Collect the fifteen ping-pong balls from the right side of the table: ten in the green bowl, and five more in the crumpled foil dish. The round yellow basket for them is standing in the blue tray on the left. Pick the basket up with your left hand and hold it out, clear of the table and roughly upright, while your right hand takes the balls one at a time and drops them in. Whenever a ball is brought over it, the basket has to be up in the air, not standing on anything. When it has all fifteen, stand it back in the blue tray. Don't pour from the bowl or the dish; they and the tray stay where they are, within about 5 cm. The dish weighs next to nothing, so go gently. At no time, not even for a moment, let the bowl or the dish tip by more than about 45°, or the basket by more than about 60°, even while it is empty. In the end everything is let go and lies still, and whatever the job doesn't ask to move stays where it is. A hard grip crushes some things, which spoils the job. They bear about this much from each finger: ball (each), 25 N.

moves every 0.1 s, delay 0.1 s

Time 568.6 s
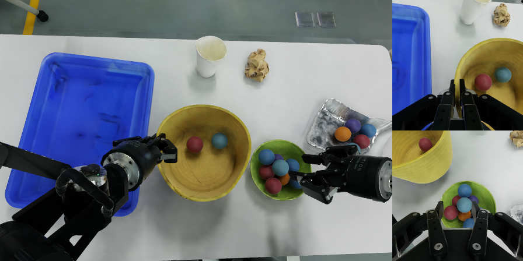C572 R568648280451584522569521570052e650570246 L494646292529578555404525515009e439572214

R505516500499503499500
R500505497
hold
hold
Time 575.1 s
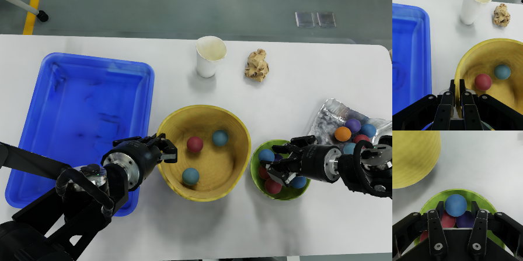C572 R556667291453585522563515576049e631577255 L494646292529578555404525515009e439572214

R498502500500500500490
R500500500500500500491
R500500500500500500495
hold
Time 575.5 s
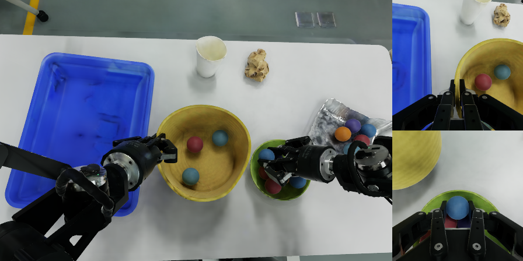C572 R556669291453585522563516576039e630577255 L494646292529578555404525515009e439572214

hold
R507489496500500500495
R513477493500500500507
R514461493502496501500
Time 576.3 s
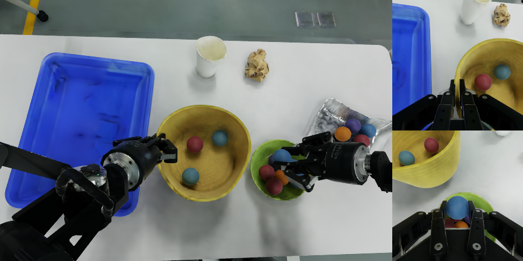C572 R554645287444581515549518585039e640566258 L494646292529578555404525515009e439572214

R464453511504485506500
R454465510504485507500
R448477511505486506500
R447498506504486506500
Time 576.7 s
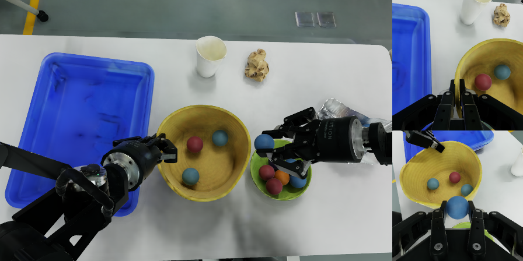C572 R537631290435575506529517594039e632561265 L494646292529578555404525515009e439572214

R450514504503486506500
R463521500501491503500
R472518500501496502500
R485510499
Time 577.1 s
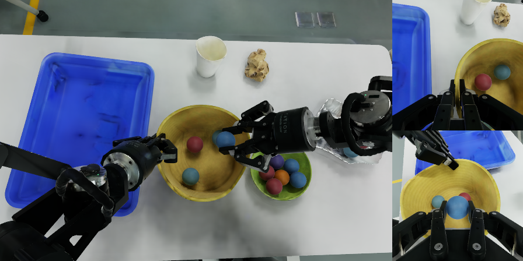C572 R522636291430571500515515598039e619564268 L494646292529578555404525515009e439572214

R495504498
hold
hold
hold
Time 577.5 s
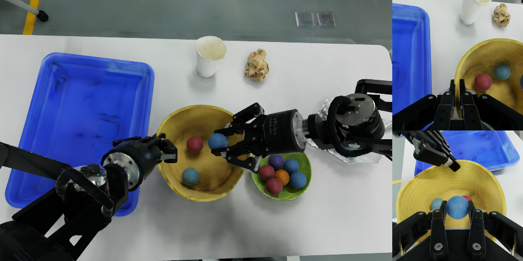C572 R519638290429571499514515598039e616566268 L494646292529578555404525515009e439572214

R500499499500500500514
R500498499500500500509
R512490495502497499500
R525484491505494498500
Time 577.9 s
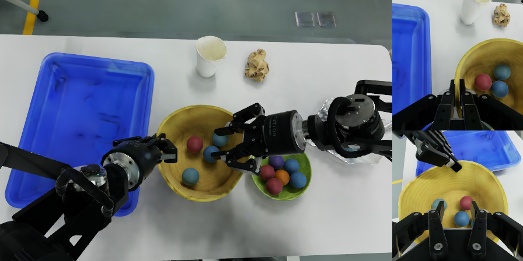C572 R520636288429571498512515598048e618564269 L494646292529578555404525515009e439572214

R536484490512484494500
R542486487518474490500
R543493488520471490500
R544501488520472491500
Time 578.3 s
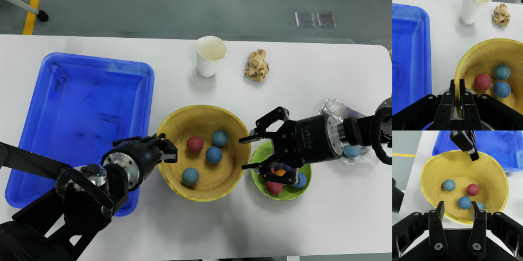C572 R534633282437578493484496599048e627555270 L494646292529578555404525515009e439572214

R542512487520472490500
R539518488520471490500
R536522487519471490500
R535524488519472491500
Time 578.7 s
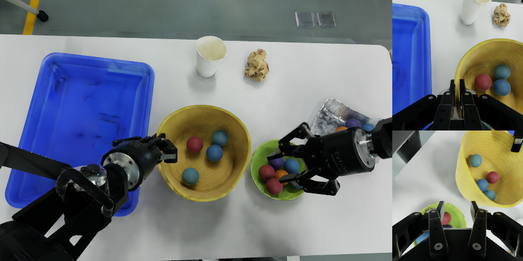C572 R553641275454589495437472573048e630546271 L494646292529578555404525515009e439572214

R530525488518473491500e500500500
R527526489517474491500
R516525490511483495500
R506523492505491498500
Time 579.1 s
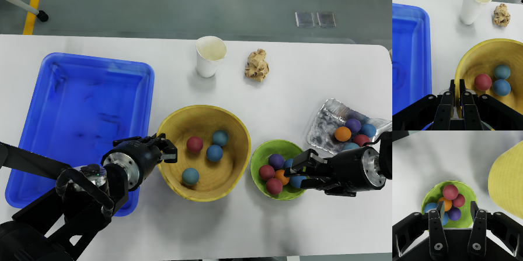C572 R564651271464593502415466540048e630546272 L494646292529578555404525515009e439572214

R501513497502497499500
R500504499
hold
hold
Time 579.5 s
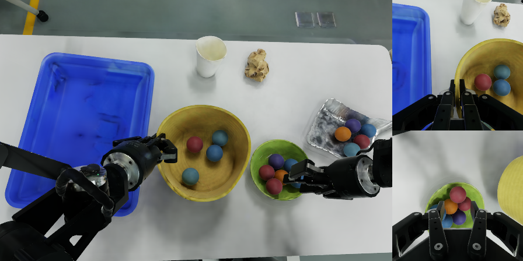C572 R565655270465594503412466535048e627550272 L494646292529578555404525515009e439572214

R495510502
R491521503
R488524500
R488523499
R489519499
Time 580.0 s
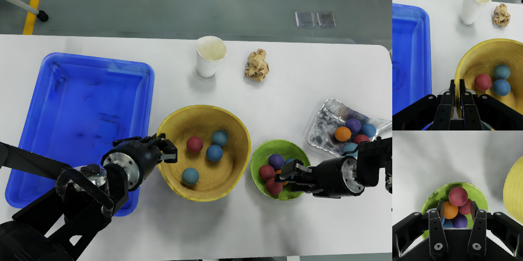C572 R562664271466594504413466535048e623556271 L494646292529578555404525515009e439572214

R491516499
R493512500501499500495
R494509499501499500495
R497505499500500500490
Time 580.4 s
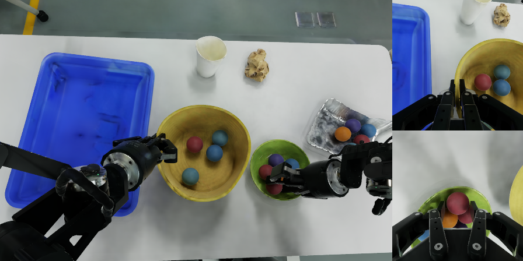C572 R559670271465594504412466534044e620561270 L494646292529578555404525515009e439572214

R499502500500500500492e503504497
R500500500500500500495
hold
hold
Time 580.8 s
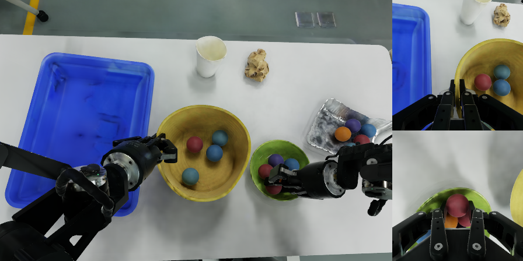C572 R559670271466594504412466534039e620562269 L494646292529578555404525515009e439572214

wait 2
R505486500500500500495
R511473499500500500507
R508457506501501503500
R502447509501501506500
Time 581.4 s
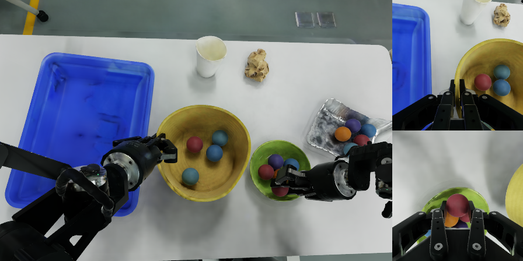C572 R561663269465593503412466534039e624557270 L494646292529578555404525515009e439572214

R484448515501500508500
R469453518501500508500
R460456519501500508500
R458458518501499509500
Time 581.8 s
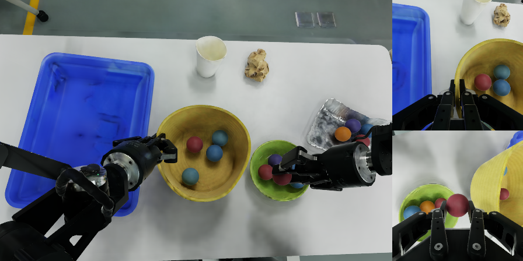C572 R551640275453588503418455536039e627545273 L494646292529578555404525515009e439572214

R453467519501499509500
R450474522501500509500
R449490521501499508500
R450503521501499508500
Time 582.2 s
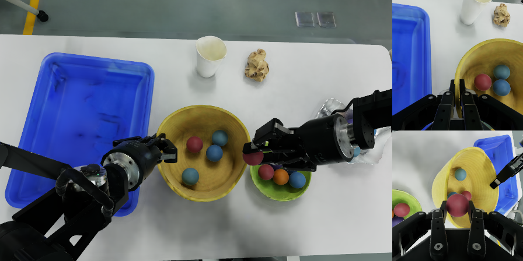C572 R531630283442581503424445535039e619545274 L494646292529578555404525515009e439572214

R459511514500500505500
R470514509500500503500
R484508503e488516497
R494503500e498509498
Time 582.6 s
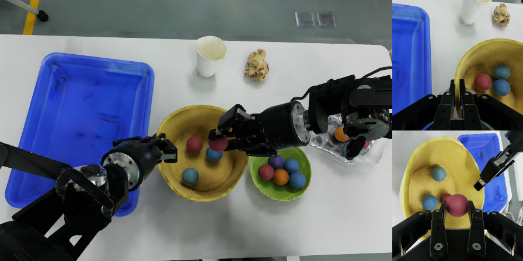C572 R518633288438578503427440534039e610551275 L494646292529578555404525515009e439572214

hold
hold
hold
hold
R500499500500500500514
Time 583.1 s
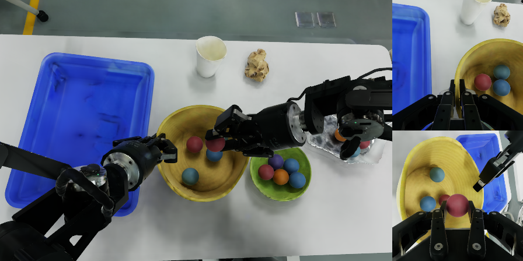C572 R518634288437578503428440535039e610553274 L494646292529578555404525515009e439572214

R500498500500500500514
R514493497498502499509
R528489493497505498500
R544492494492514495500
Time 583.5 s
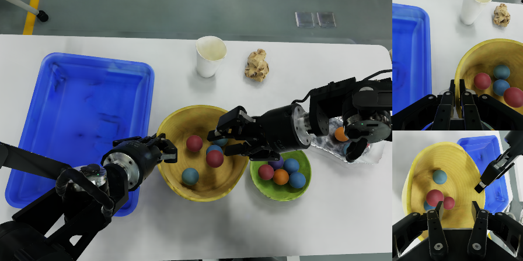C572 R523632286439579503428442538052e615551274 L494646292529578555404525515009e439572214

R552497491487521493500
R553510491486524492500
R551521490485524492500
R547532489484524491500
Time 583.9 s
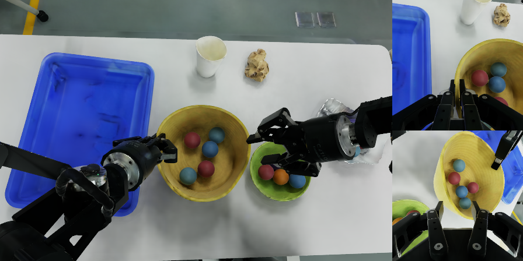C572 R543635283450586505440461570052e628550271 L494646292529578555404525515009e439572214

R544537490484525491500
R537539490485523492500e513524486
R533539492487522493500
R520534493490515495500
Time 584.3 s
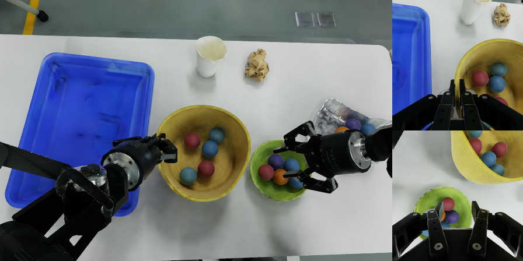C572 R558650280462592500465485593052e633557267 L494646292529578555404525515009e439572214

R510528497495508497500
R502514498498503499500
R500505498
hold
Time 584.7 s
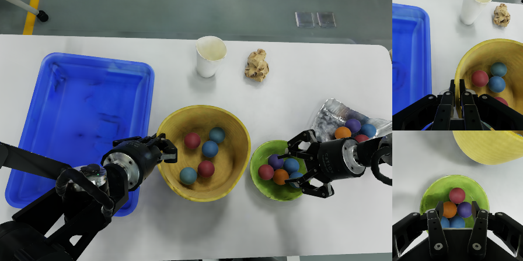C572 R561657280464593499472490595052e633562265 L494646292529578555404525515009e439572214

hold
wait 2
R495513499
R490526500
R487531498
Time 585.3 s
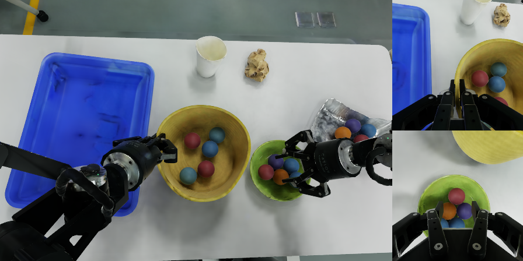C572 R559663281464593499472490595052e629565265 L494646292529578555404525515009e439572214

R486530499
R488523499500500500495
R491517499500500500495
R495509499500500500490
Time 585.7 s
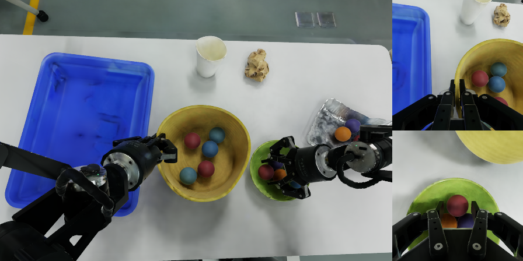C572 R555672280464593499472490595049e623571263 L494646292529578555404525515009e439572214

R499503499500500500490
R500500500500500500491
R501500501500500499495
hold
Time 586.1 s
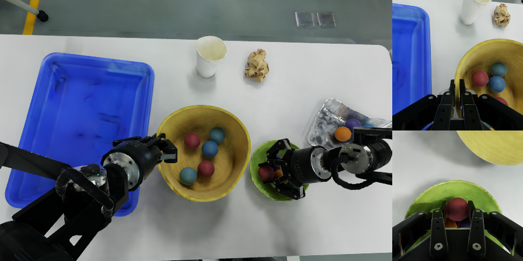C572 R554673280464593499472490596039e621573263 L494646292529578555404525515009e439572214

hold
hold
R501500501500500500507
R506487500
R511474499
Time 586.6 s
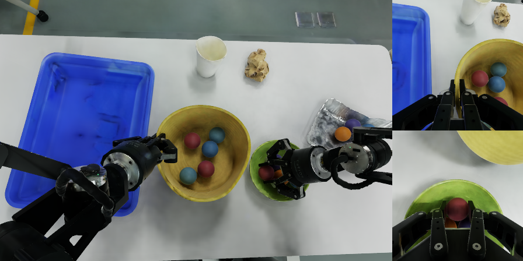C572 R555672279465594498471491595039e624570263 L494646292529578555404525515009e439572214

R511458503501500503500
R509447505502500507500
R493446509502501510500
R478448512502501511500
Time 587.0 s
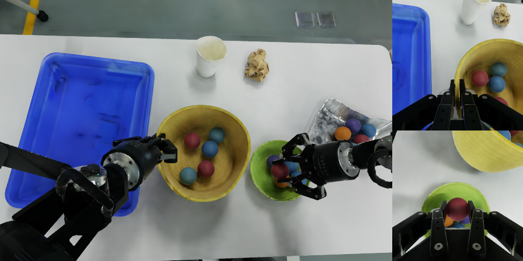C572 R557655279459591498472489595039e632563265 L494646292529578555404525515009e439572214

R467451511502500511500
R465453510501500511500
R457463511501499512500
R450472514502499512500
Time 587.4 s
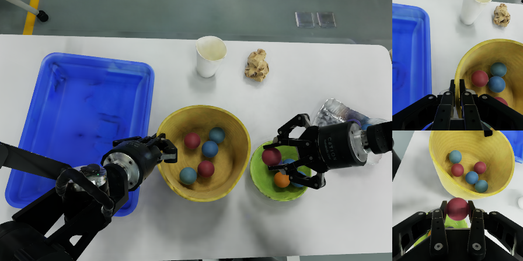C572 R542634284443582500475483595039e632559267 L494646292529578555404525515009e439572214

R448493512501500512500
R449510512501500511500
R461519507500500507500
R470517504500499504500
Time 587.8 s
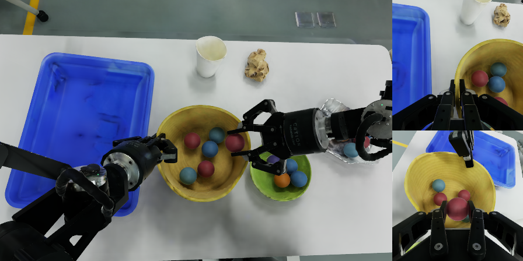C572 R523635289432573501478478595039e622564268 L494646292529578555404525515009e439572214

R485509501
R494502498
hold
hold
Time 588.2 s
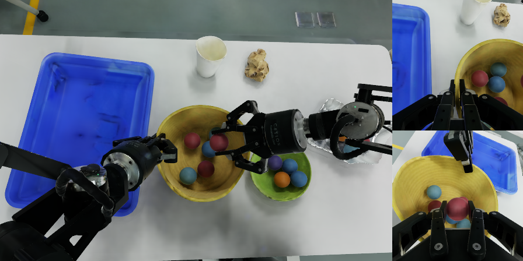C572 R519637290431572501478478595039e616566268 L494646292529578555404525515009e439572214

R499499499500500500514
R499498499500500500514
R512490495499502500509
R526483492498504499500
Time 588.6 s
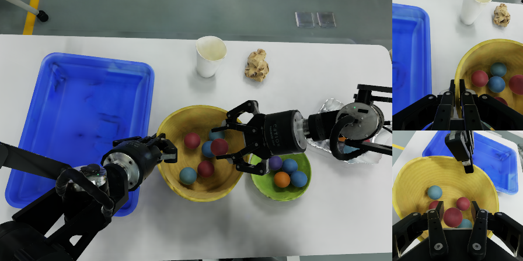C572 R520637288431573500478479595051e618566268 L494646292529578555404525515009e439572214

R542482492496511495500
R550484490495517493500
R553495486494519492500
R555506484493519492500
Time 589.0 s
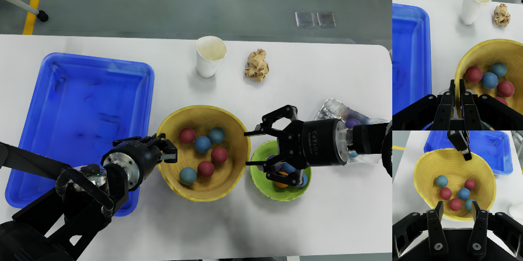C572 R536631285438578508494486599052e633562264 L494646292529578555404525515009e439572214

R553516483493519492500
R552523484493519491500
R550526483492518492500e521497482
R550526483492519492500e518494485
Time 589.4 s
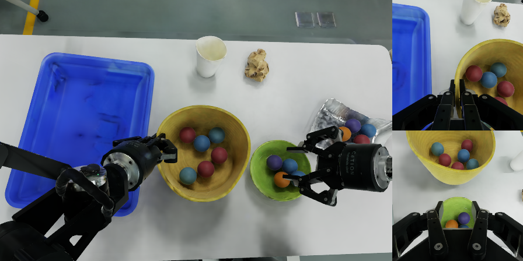C572 R560640278453587515524496597052e647564254 L494646292529578555404525515009e439572214

R547527487494518491500
R543529486494516492500
R528527490495511495500
R515525497497506497500e496501504
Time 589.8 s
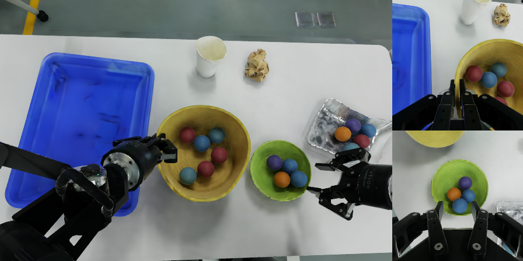C572 R577651275466592517544500590052e651564250 L494646292529578555404525515009e439572214

R505514499499503499500e495498509
R501502504
R499498502
hold
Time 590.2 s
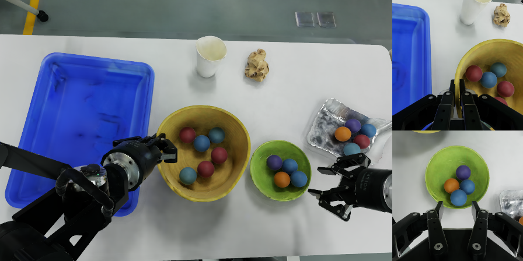C572 R579655274467593517547500588052e650564250 L494646292529578555404525515009e439572214

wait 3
R496512504
R492524508500499499500
R490528506
R489526504
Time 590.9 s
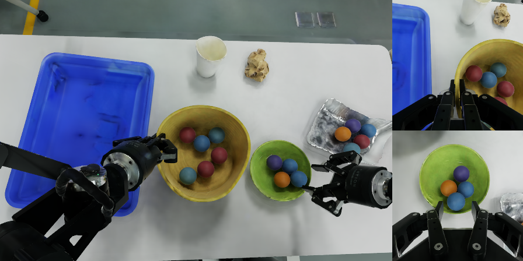C572 R576662277468593518546499589052e646568252 L494646292529578555404525515009e439572214

R491521503499500501495e483509509
R493516502500500501495e486505508
R496507504501499500490
R498502501500500500490
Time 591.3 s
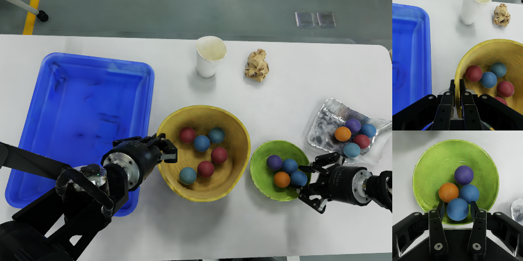C572 R574668278467593517546500589045e641571254 L494646292529578555404525515009e439572214

R499500500500500500491
R500500500500500500495
hold
hold
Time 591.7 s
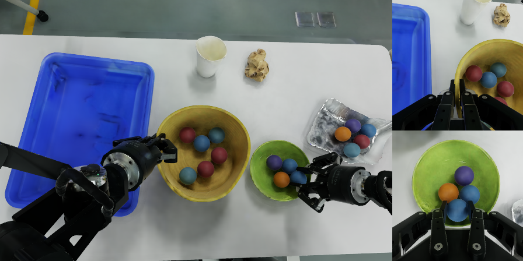C572 R574668278467593517546500589039e642570254 L494646292529578555404525515009e439572214

R504488497500500500495
R508475494500500500507
R505460497500498503500
R499451499500496505500
R481455507501495508500
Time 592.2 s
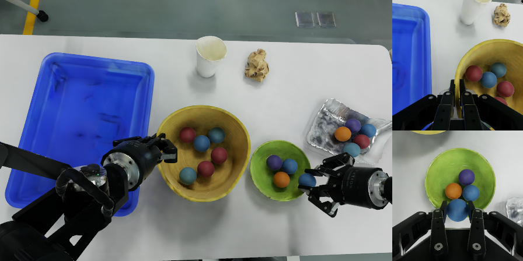C572 R574654275463592515543503590039e646564255 L494646292529578555404525515009e439572214

R464462514501494510500
R455466516501493510500e483485523
R451468517501492510500e478486526
R451470519501492510500
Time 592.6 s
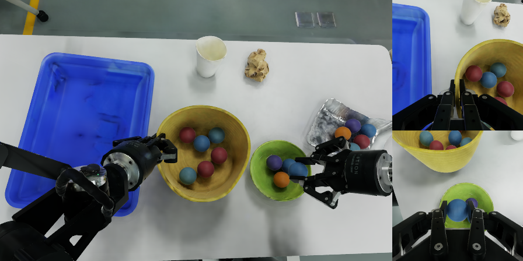C572 R560641279451587511535508593039e644558260 L494646292529578555404525515009e439572214

R450471518500493510500
R447482517500493510500
R444492517501493510500
R447506514500493510500
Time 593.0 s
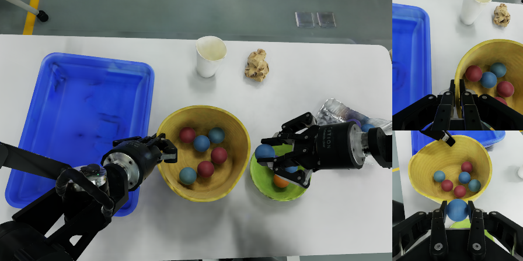C572 R539632286438579504524513596039e633557267 L494646292529578555404525515009e439572214

R450516512500493510500
R464521507500496506500
R474519502499498502500
R486511500
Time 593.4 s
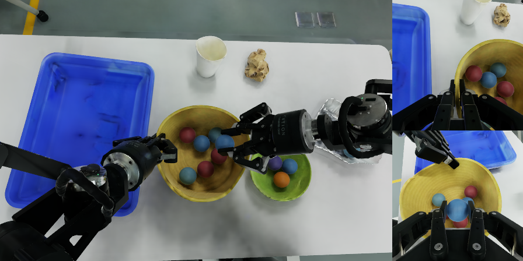C572 R521639291430571500515515598039e618564269 L494646292529578555404525515009e439572214

R495503499
hold
hold
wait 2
R500500499500500500514
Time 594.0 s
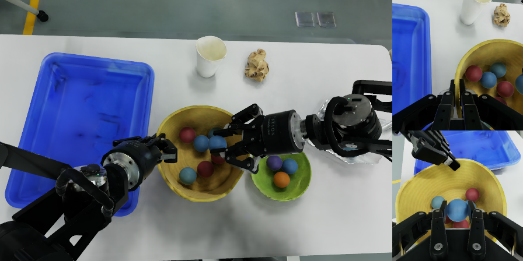C572 R519639290430571499514516598039e615565269 L494646292529578555404525515009e439572214

R500499499500500500514
R513489497500501499510
R527480497500502497500
R544479498501505493500
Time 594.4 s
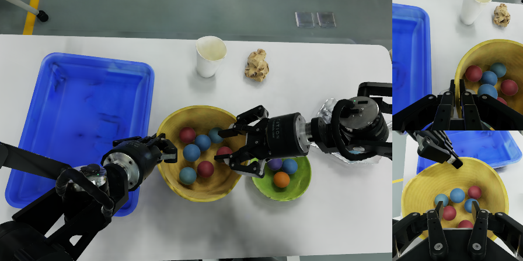C572 R524636288431572499515516597052e621563269 L494646292529578555404525515009e439572214

R554483497501508489500
R556500495501509487500
R554515495501509487500
R551531491500509487500
